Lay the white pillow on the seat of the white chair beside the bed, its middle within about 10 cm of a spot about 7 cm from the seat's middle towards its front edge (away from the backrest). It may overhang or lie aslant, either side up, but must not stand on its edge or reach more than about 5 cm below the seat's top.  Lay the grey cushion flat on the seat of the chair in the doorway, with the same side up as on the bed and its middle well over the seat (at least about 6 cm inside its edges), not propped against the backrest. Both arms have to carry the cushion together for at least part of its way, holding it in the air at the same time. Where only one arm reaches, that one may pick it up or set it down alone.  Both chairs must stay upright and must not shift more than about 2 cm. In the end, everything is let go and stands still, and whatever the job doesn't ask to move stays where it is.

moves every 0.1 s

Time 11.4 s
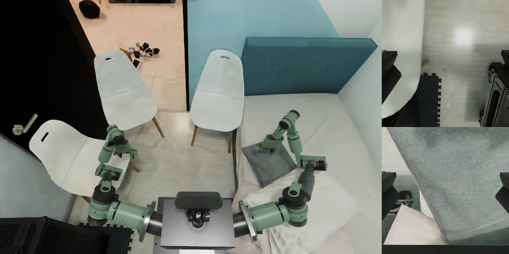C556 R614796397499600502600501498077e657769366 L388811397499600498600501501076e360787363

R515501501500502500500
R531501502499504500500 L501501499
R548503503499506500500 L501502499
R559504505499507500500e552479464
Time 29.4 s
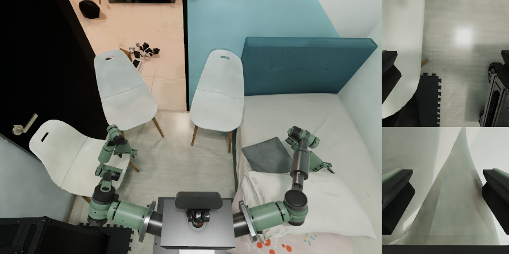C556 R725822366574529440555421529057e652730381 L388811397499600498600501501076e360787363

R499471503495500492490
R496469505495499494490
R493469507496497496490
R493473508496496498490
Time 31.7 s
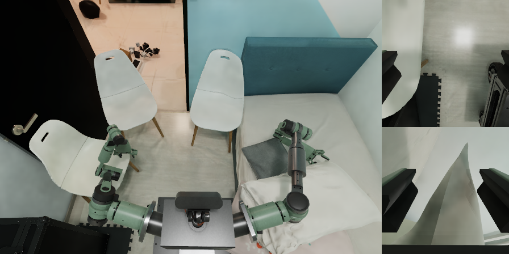C556 R711802381585516450542422546053e640720387 L388811397499600498600501501076e360787363

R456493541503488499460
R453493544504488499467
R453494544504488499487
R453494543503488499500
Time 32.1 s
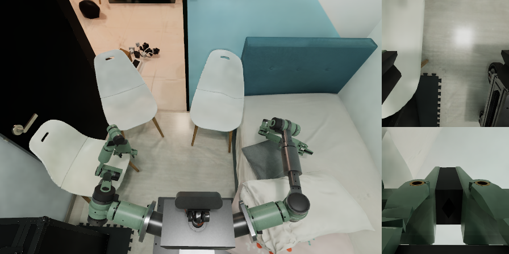C556 R690798400593516468532423555000e625717392 L388811397499600498600501501076e360787363

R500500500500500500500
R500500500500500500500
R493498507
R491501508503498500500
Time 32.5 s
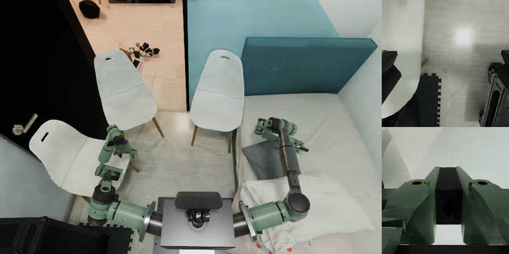C556 R687798403594517470532425558000e621717392 L388811397499600498600501501076e360787363

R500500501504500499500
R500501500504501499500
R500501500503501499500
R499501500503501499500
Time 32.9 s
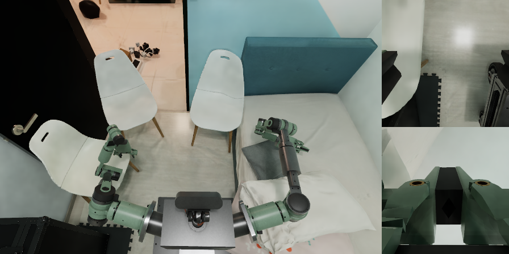C556 R688798403594516470531424557000e621717392 L388811397499600498600501501076e360787363

hold
hold
hold
R509509497503502501540
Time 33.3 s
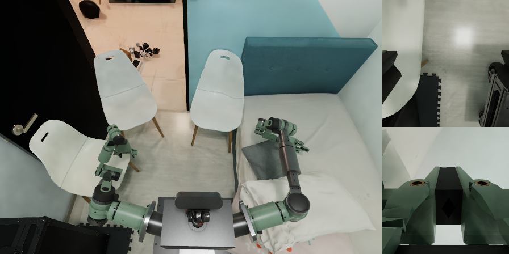C556 R688798402594517470532423555003e622718392 L388811397499600498600501501076e360787363

R517517495506504502540
R525524492508507503540
R528529491509508503540
R530530489509509503535
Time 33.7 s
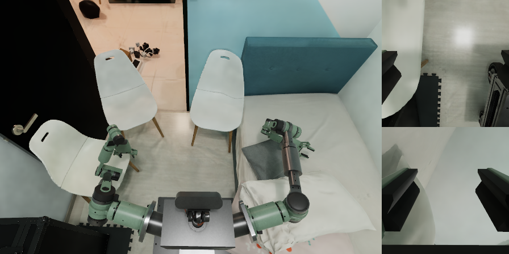C556 R698808399590524463539418542057e629722391 L388811397499600498600501501076e360787363

R530530489509509503525
R529528490509508503510
R527527490509507503500
R519520493506506502500
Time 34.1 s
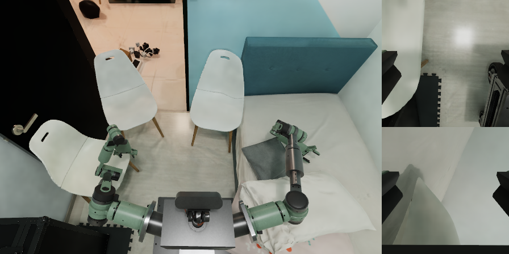C556 R710819395584532457546415527074e638728388 L388811397499600498600501501076e360787363

R513513495504504501500
R506506498
R502502499
hold
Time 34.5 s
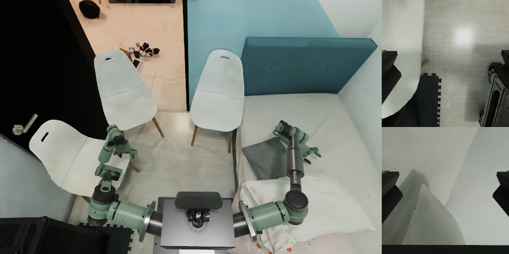C556 R712822394583534456547415524074e640730387 L388811397499600498600501501076e360787363

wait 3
R496502489497499502500
R492504479494499505500
R492506475493499505500
R493505475493499505500
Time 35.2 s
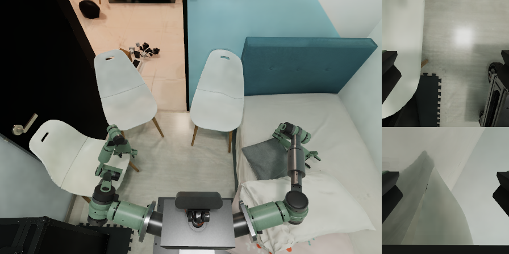C556 R709824386582535454552420531074e642727386 L388811397499600498600501501076e360787363

R497504477494499504500
R502503480496499503500
R506502483497499501500
R509501485497499500500
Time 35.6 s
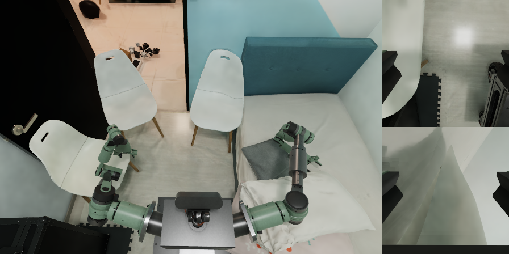C556 R710825378581536453555424536074e645725385 L388811397499600498600501501076e360787363

R511501486
R513501486498500500500
R512500488
R511500489498499499500
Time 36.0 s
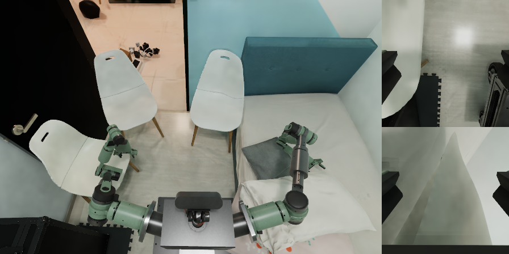C556 R714826373581535453554425538074e648725384 L388811397499600498600501501076e360787363

R506500493
R502500498
hold
hold
R506500502500501500500
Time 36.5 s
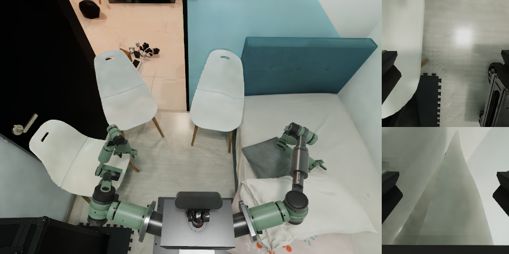C556 R715826372582534453554426540074e648725384 L388811397499600498600501501076e360787363

R512500503500503500500
R514501504501503500500
R514501504501503500500
R508500499
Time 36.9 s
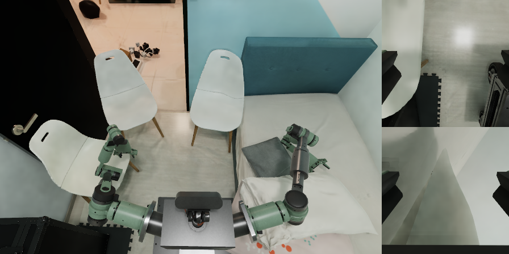C556 R721826373580534450555425537074e650727382 L388811397499600498600501501076e360787363

R502500494
R497500492
R495500490
R494500490
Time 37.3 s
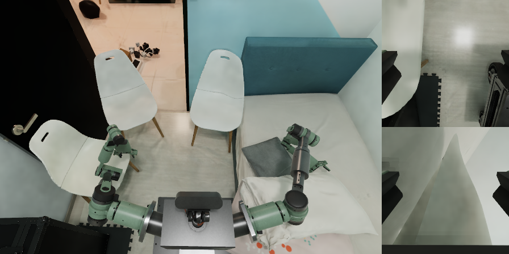C556 R720826370579534450555425537074e651726382 L388811397499600498600501501076e360787363

R494500491
R497500495
hold
hold
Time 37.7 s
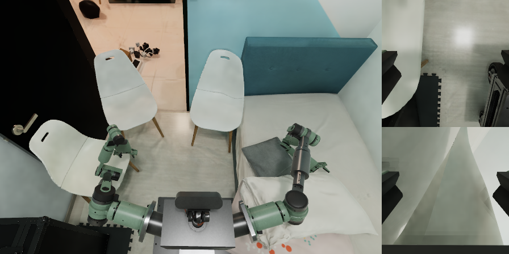C556 R718826367579534450555425537074e651725382 L388811397499600498600501501076e360787363

hold
R500500500500500500460
R500500500500500500460
R500500500500500500460
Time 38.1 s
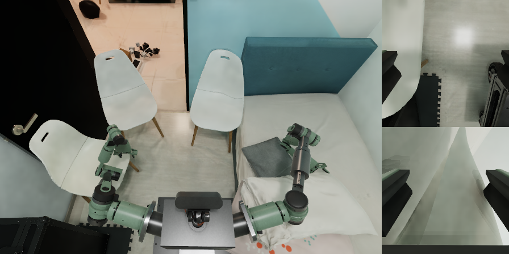C556 R718827368579535450555425536061e651725382 L388811397499600498600501501076e360787363

R500500500499500500460
R500499500499500500460
R500499500500500500460
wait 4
R500493500498500498490
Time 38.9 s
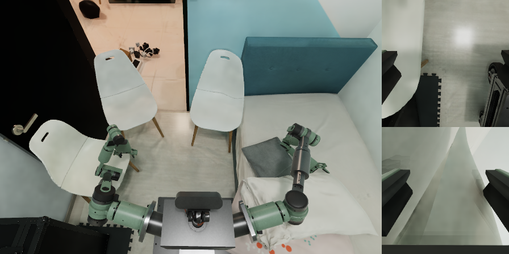C556 R719826367579534449555424536061e651725382 L388811397499600498600501501076e360787363

R500486500497500496490
R499478500495499495490
R500472501494499494490
R498468503494499494490
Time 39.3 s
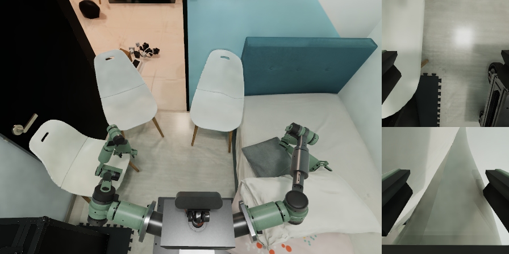C556 R719816368582524448548422539061e649724383 L388811397499600498600501501076e360787363

R496467505495499495490
R494467506495498495490
R494468507495498496490
R494473506496498497490
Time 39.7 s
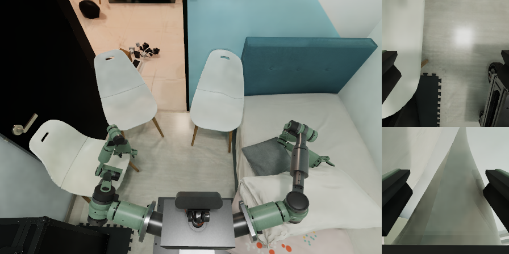C556 R716803370585515449541420544061e646719385 L388811397499600498600501501076e360787363

R495478505497498498490
R497485504497499499490
R498490503
R499495501
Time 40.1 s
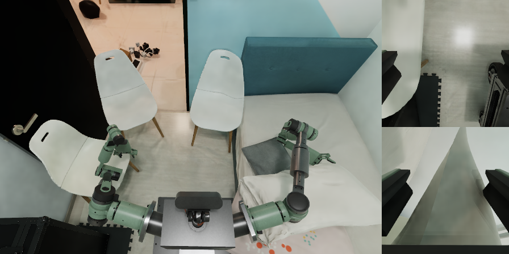C556 R715798372585512449538420545061e645716385 L388811397499600498600501501076e360787363

hold
hold
hold
hold
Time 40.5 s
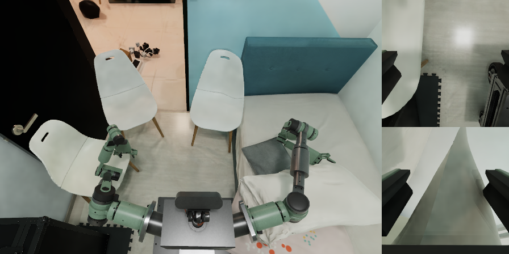C556 R715797372585512449539421547061e645716385 L388811397499600498600501501076e360787363

hold
hold
hold
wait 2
R493500507500498499490
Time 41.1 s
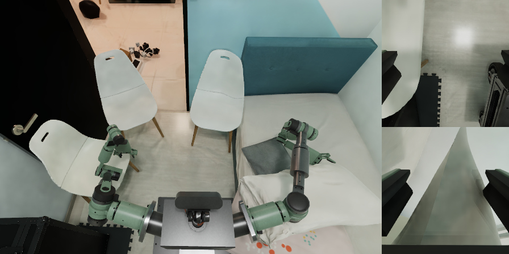C556 R715797372586512450539421547061e644716385 L388811397499600498600501501076e360787363

R486500514500496499490
R479500521500494500490
R475500525500494500490
R469500531500492500490
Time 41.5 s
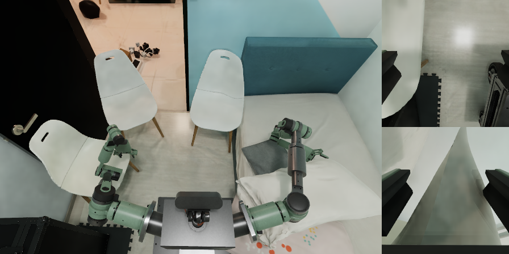C556 R706797381590511457534421551061e636717388 L388811397499600498600501501076e360787363

R465500535500491500490
R462500539500490500490
R459500541500490500490
R458500542500489500490
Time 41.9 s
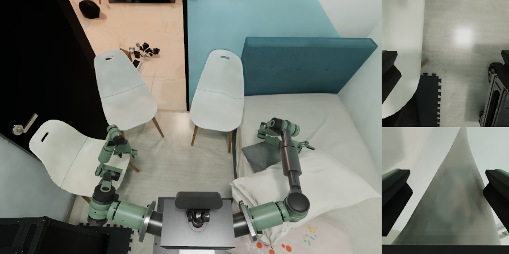C556 R692797395594511468528421555061e625718392 L388811397499600498600501501076e360787363

R458500543500489500490
R457500542500489500490
R457500542500489500490
R456500540501489500490
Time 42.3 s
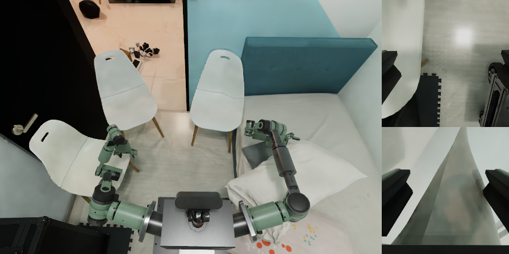C556 R673797416598511486518421559061e608721394 L388811397499600498600501501076e360787363

R455500538500488500490
R453499536500487500490
R452498535500487500490
R451498533501486500490
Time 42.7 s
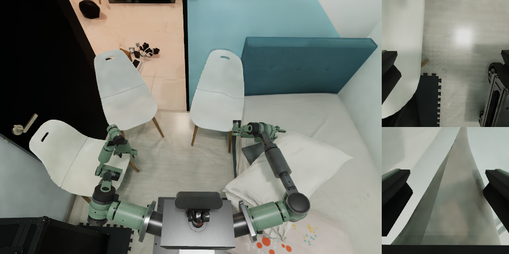C556 R653797431599511504506421561061e594722393 L388811397499600498600501501076e360787363

R449498531500485500490
R447497528499484501490
R447497526500483501490
R446496525501483500490
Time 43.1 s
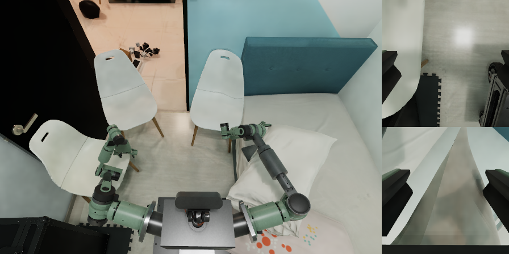C556 R635796441596512524494422562061e582720391 L388811397499600498600501501076e360787363

R444496524501483500490
R444496524500482500490
R444496524500482501490
R444496521500482501490e485496493
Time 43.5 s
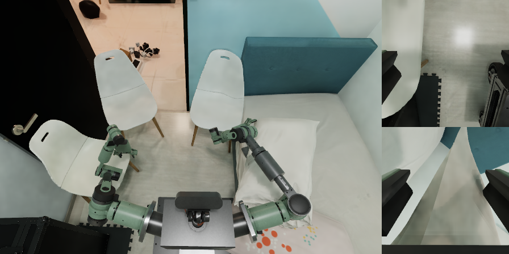C556 R608794453585512551477421557061e569718387 L388811397499600498600501501076e360787363

R443496518500482500490e488497494
R444497514500482500490
R443498512500481500490
R442498508501480501490
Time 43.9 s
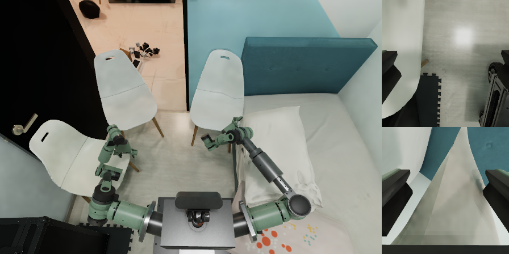C556 R588793458571513569464422551061e564716384 L388811397499600498600501501076e360787363

R441499505501479501490e492495495
R441499501500479500490e497497498
R441500498500479500490
R441500495500478501490
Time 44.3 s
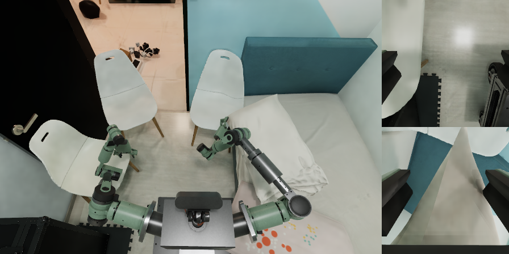C556 R563793459546513588451421537061e559714382 L388811397499600498600501501076e360787363

R439501493500477501490e497497498
R440500492500478500490e502501501
R440501492500478501490
R441502492500478501490
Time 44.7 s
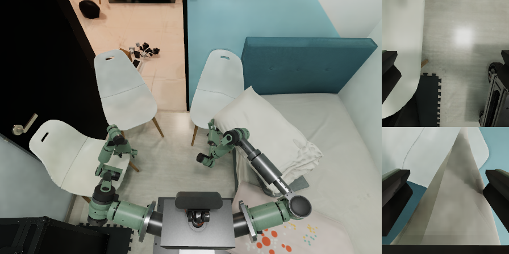C556 R535794456511513598442421517061e558712381 L388811397499600498600501501076e360787363

R441502492500477500490e504502502
R443504492500477500490e511506507
R446506493500478501490
R447509493500478501490
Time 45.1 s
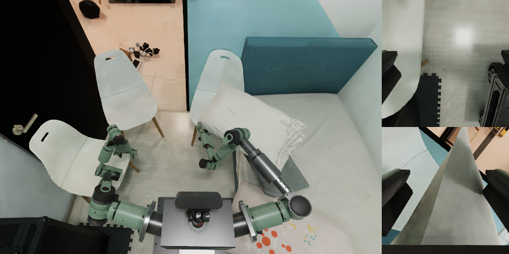C556 R511796453478514597439421497061e560714382 L388811397499600498600501501076e360787363

R449512493500477501490e515512510
R451514493500476500490e522517514
R455515494500477500490
R462521495500480500490
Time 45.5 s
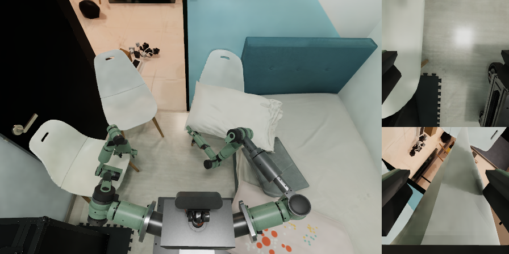C556 R491802450447513584444420477061e565719385 L388811397499600498600501501076e360787363

R469525497499482500490e519525510
R479529499499485500490e524529511
R488532500499487500490
R492528500499490499490
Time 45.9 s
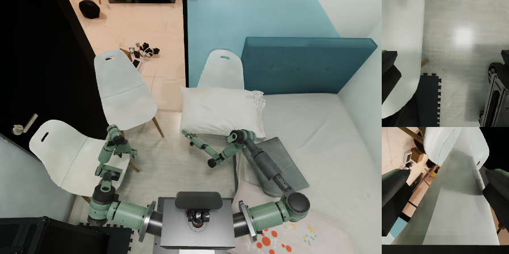C556 R483813449431514571450420467061e571729388 L388811397499600498600501501076e360787363

R494524500499492499490
R496516501499494499490e515518503
R497512500499496500490e515515503
R500505501
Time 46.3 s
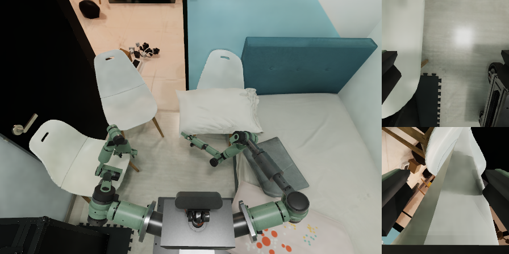C556 R481821450425516564452420464060e576736389 L388811397499600498600501501076e360787363

hold
hold
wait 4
R500511502498499498490
R500521504495497497490
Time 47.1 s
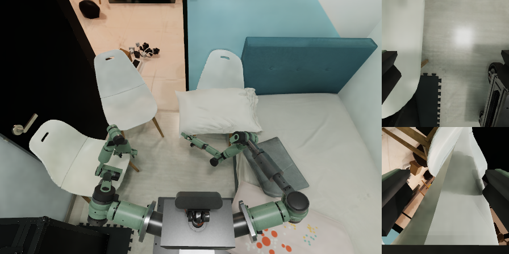C556 R481823450424518563451420465060e577737389 L388811397499600498600501501076e360787363

R500526505493496496490
R501528505494496495490
R501526505495497496490e509512500
R500524504494497497490e509513500
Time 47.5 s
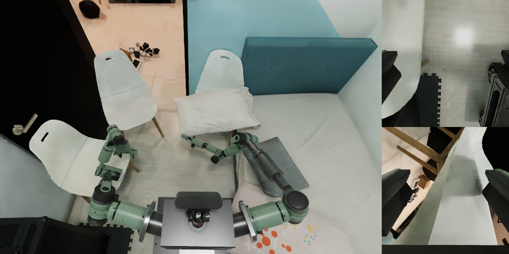C556 R481834452423528557448421469059e578741388 L388811397499600498600501501076e360787363

R501519503495499497490
R501515501495500498460
R501514501495500499460
R500515501495501499460
